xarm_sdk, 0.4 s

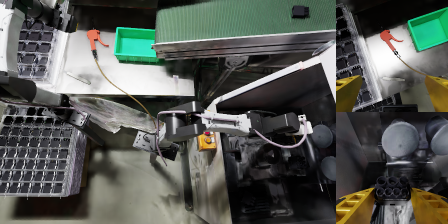R 182 -708 247, 32 -83 -45, -93 -36 0, 50. L 275 269 309, 49 -1 -87, -2 -100 1, 94. Camera -161 -247 956, 34 2 -94, 32 -94 10
right.set_servo_cartesian([181.8, -708.1, 246.6, -179.4, -63.0, -69.3])
right.set_gripper_position(450)
left.set_servo_cartesian([275.0, 269.0, 308.7, 179.6, -29.5, -0.9])
left.set_gripper_position(850)

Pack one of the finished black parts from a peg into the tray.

right.set_servo_cartesian([180.1, -702.0, 311.5, -179.4, -63.7, -69.3])
right.set_gripper_position(68)
left.set_servo_cartesian([275.1, 269.0, 308.9, 179.6, -29.6, -0.9])
